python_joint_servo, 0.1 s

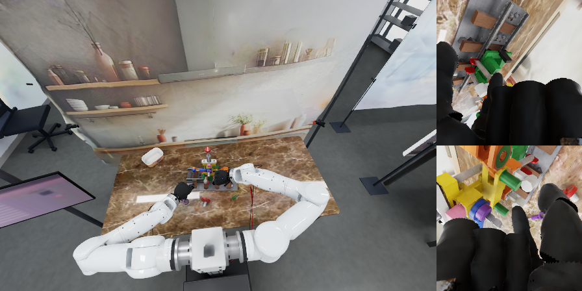R joints -4 -28 -9 -117 -59 -27 1, 407 -78 251, 5 8 -100, -41 -91 -9, 26, tips 8 -124 207, 16 -161 191, -24 -127 100, -12 -128 91, 9 -120 81. L joints 75 -18 -39 -132 74 14 -14, 385 141 194, 32 -10 -94, 83 -45 33, 51, tips -39 113 206, -23 172 201, -28 125 101, -16 123 93, 2 118 87. Camera -116 -40 1262, 62 -4 -79, -9 -100 -2
right.servo_j([-0.077, -0.483, -0.156, -2.048, -1.025, -0.463, 0.014])
right.gripper.move(0.026)
right.move_thumb(0.008, -0.124, 0.207)
right.move_index(0.016, -0.161, 0.191)
right.move_middle(-0.024, -0.127, 0.100)
right.move_ring(-0.012, -0.128, 0.091)
right.move_little(0.009, -0.120, 0.081)
left.servo_j([1.301, -0.317, -0.674, -2.302, 1.283, 0.248, -0.240])
left.gripper.move(0.051)
left.move_thumb(-0.039, 0.113, 0.206)
left.move_index(-0.023, 0.172, 0.201)
left.move_middle(-0.028, 0.125, 0.101)
left.move_ring(-0.016, 0.123, 0.093)
left.move_little(0.002, 0.118, 0.087)

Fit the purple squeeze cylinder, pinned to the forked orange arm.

right.servo_j([-0.140, -0.420, -0.189, -2.069, -1.007, -0.391, 0.010])
right.gripper.move(0.029)
left.servo_j([1.299, -0.353, -0.634, -2.254, 1.342, 0.192, -0.296])
left.gripper.move(0.053)
left.move_index(-0.023, 0.171, 0.201)
